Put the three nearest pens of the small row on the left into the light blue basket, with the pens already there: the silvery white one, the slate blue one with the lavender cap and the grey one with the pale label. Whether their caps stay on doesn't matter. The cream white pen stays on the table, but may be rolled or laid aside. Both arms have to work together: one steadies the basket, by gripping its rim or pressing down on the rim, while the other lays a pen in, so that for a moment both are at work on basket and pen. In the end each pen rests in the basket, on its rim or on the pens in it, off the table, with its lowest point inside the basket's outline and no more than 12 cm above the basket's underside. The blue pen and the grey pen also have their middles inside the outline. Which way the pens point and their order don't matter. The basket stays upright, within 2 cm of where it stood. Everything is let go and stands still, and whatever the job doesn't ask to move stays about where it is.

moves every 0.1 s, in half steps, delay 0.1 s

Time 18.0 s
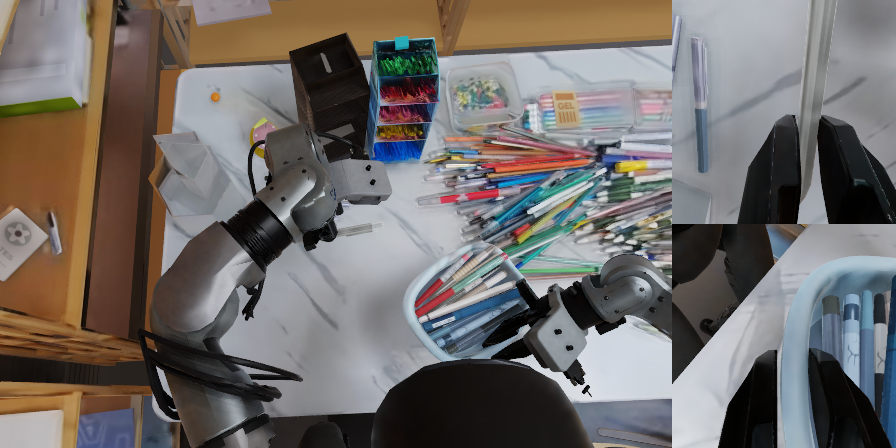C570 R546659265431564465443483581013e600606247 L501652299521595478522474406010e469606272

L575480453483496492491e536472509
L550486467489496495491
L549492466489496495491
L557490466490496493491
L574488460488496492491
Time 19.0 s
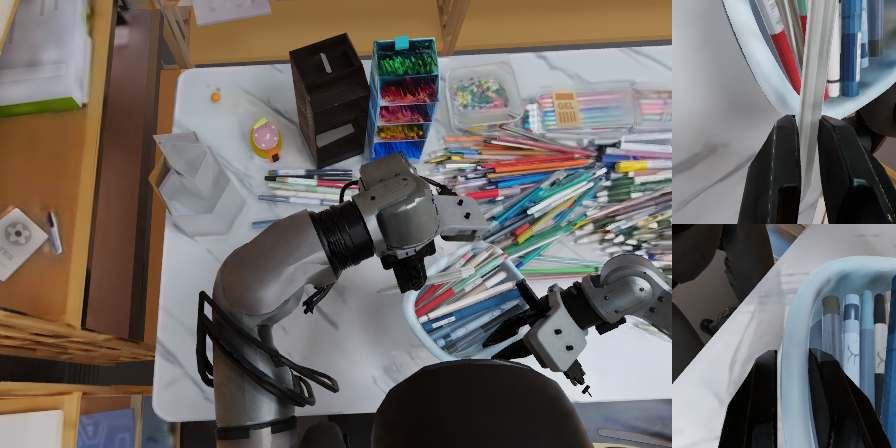C570 R546659265431564465443483581013e600606247 L527650282528588462522455413010e485603275

L543488478493496493491
L538490481494496495491
L539490479493498496491
L531490482494496497491
L526490487496498496491
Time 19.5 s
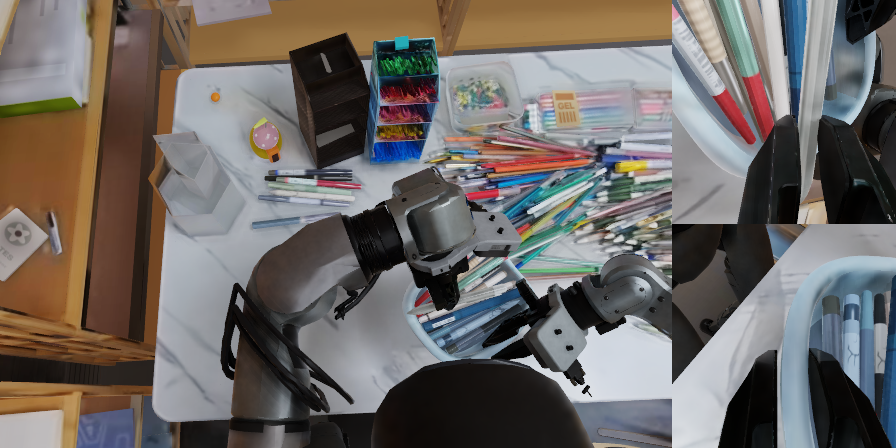C570 R546659265431564465443483581013e600606247 L535650277530585458522450416010e491605275

L522490488496498496491
L519492488
L520490491
L518490490497500497491
L520490491
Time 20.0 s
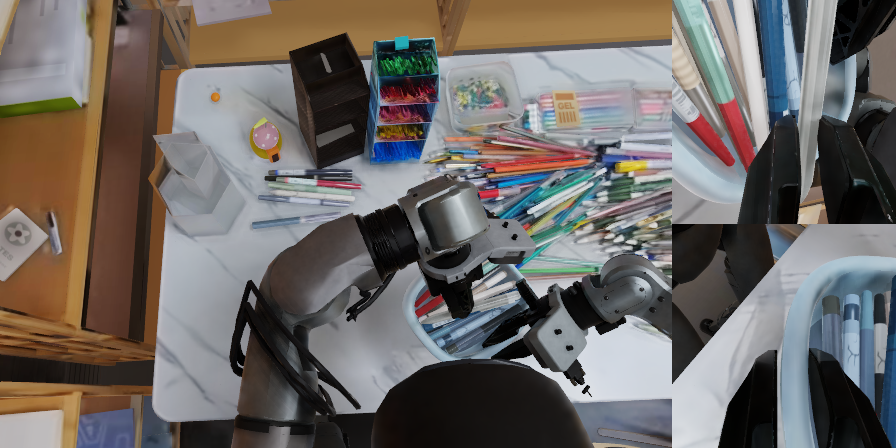C570 R546659265431563465443483581013e600606247 L539650275531584456523448418010e494604274

L515490495e506480497
L513488498e500478497
L510488501501500493491
L510490501501500493491
L509490503501500493491
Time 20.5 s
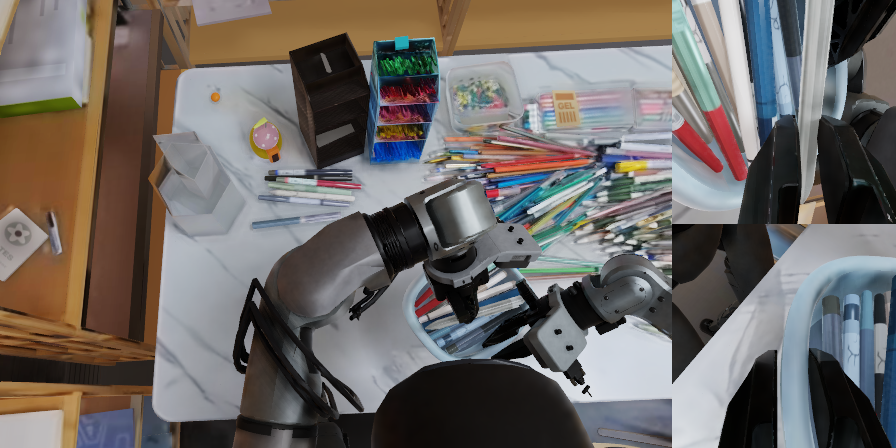C570 R546659265431564465443483581013e600606247 L539650274531584455524447419010e495603274

L509490503501500493491
L509490503503500494491
L507490504
L506492503
L506492503
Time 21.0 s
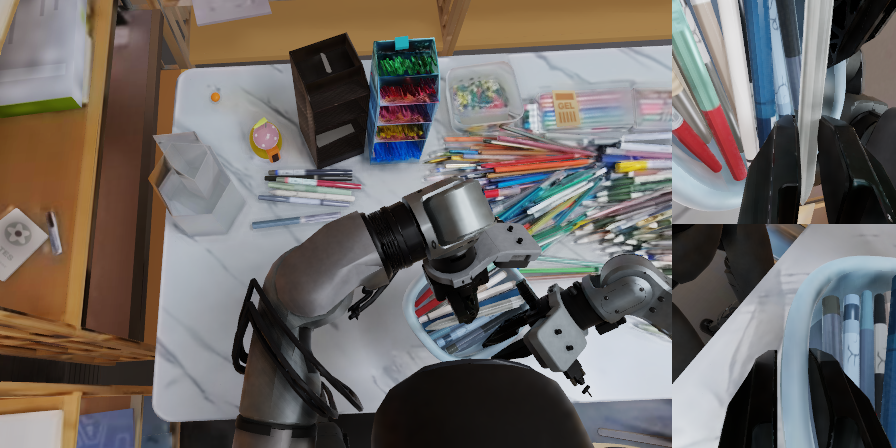C570 R546659265431563465443483581013e600606247 L539649274531584455524447419010e495603274

L507494501
L507496501
L507496501
L507496501
L507496501
L507496501
L507496501
L507496501
L507496501
L507496501
L513516495500502494491
L518534492500504494491
L520540491500504494491
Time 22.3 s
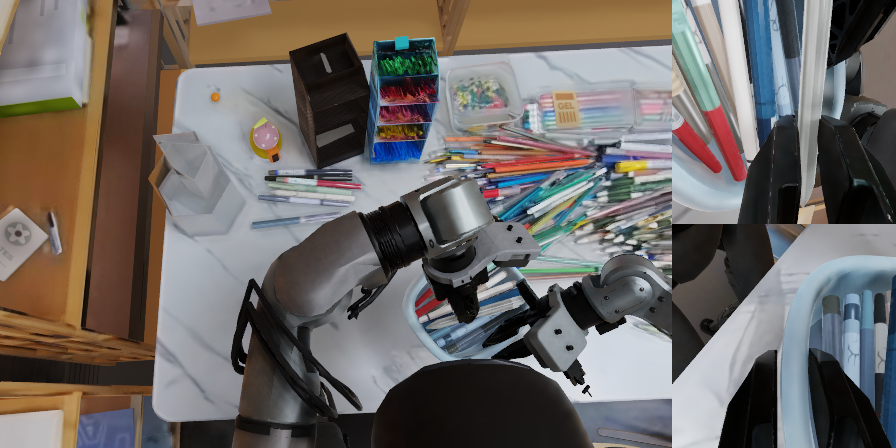C570 R547659265431564465443483581013e600606247 L541651274534583455522447418010e495603274

L511532491
L501528493e503502500
L497528492497500506491e504498498
L491524489496500507491
L488518489493500507491
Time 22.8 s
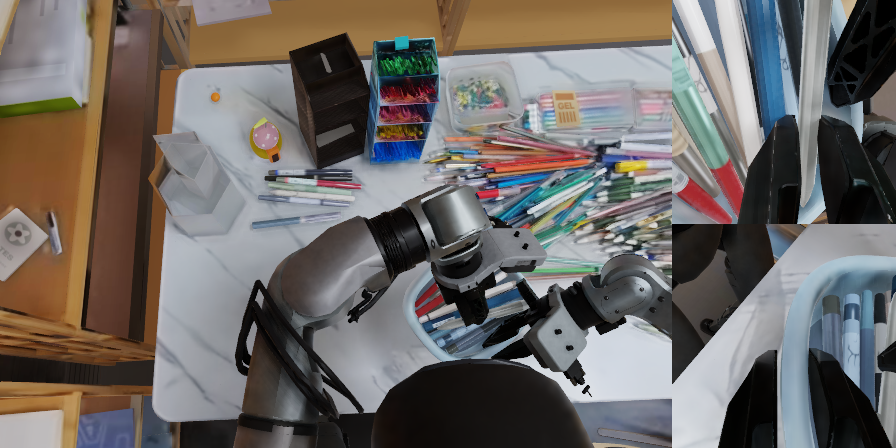C570 R547659265431564465443483581013e600606247 L545655274537582456519447417010e495606274

L487514490495500509514
L487512490495500509510
L486512492497500509507
L486514495497500509500
L487510493497500509500
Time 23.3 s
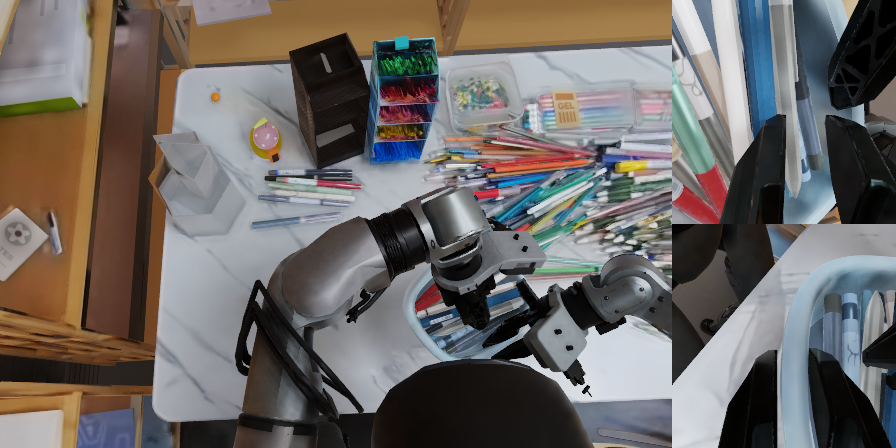C570 R547659265431564465443483581013e600606247 L544656273536582455520446418019e495605274

L493506496497500506500
L489474503
L486442512
L464444529507502504500
L443470543513504507500
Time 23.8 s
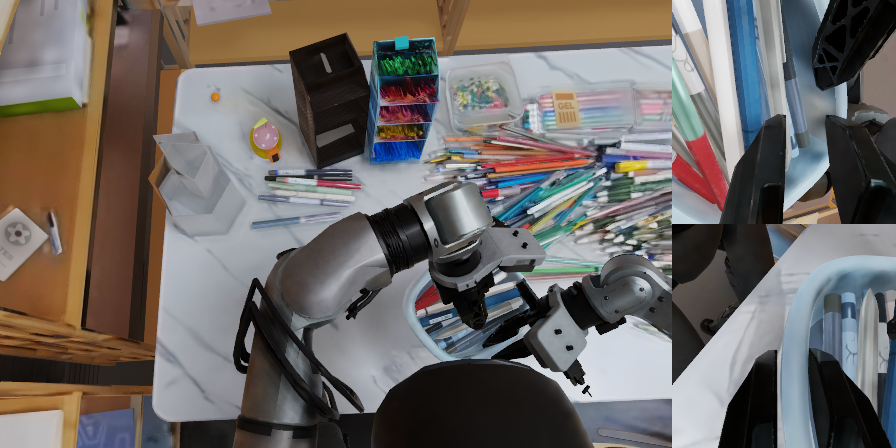C570 R547659265431564465443483581013e600606247 L541649274534582454521446418019e494602274

L438490546516504507500
L438498546516506507500
L435502549517506508500
L432506551520506508500
L429506552520506508500
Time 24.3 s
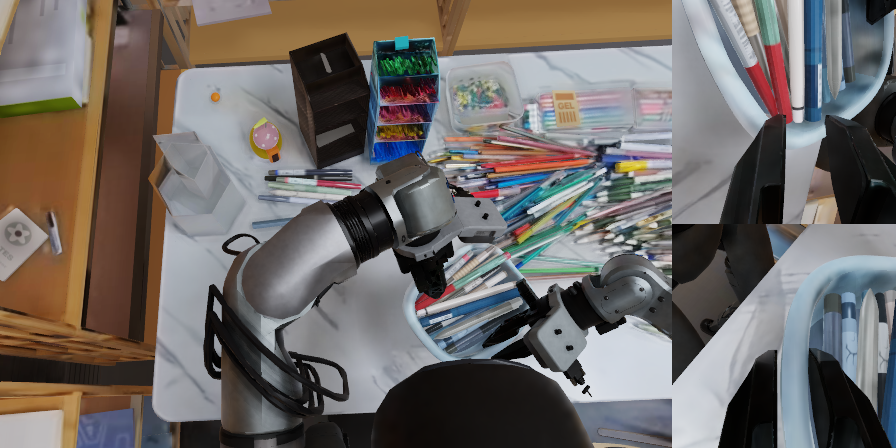C570 R547659265431564465443483581013e600606247 L527648284529588463521456413019e486596274

L429504552520506508500
L431502553519508509500
L431504553519508509500
L429504554520506508500
L428502556520504508500
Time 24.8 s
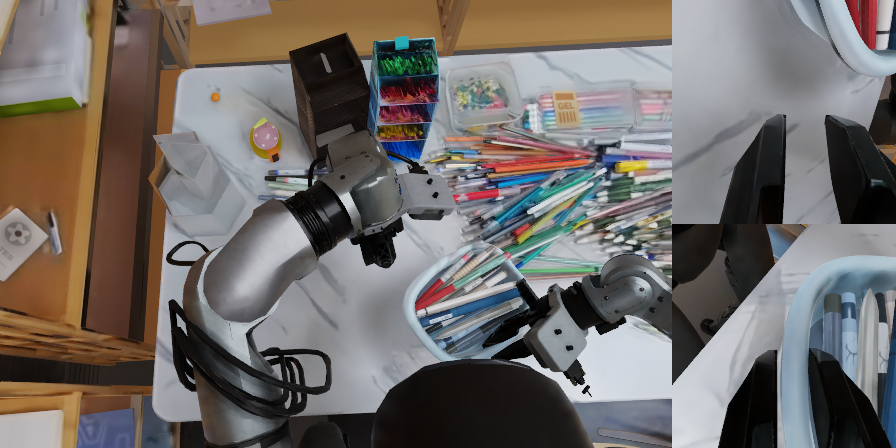C570 R547659265431564465443483581013e600606247 L512650295523593473520468407019e478595273

L429508554520506508500
L429516554521508509500
L428522553521506509500
L434532550519506509500
L438542548519506509500
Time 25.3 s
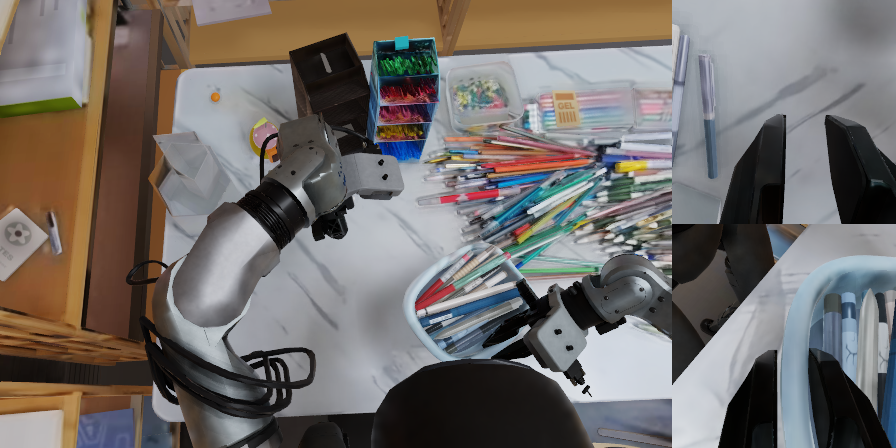C570 R547659265431564465443483581013e600606247 L498654305518597484517481403019e473597272

L442546547519506509500
L447552544520504508500
L454558539520504508500
L460558534517504508500
L471538528513504507500
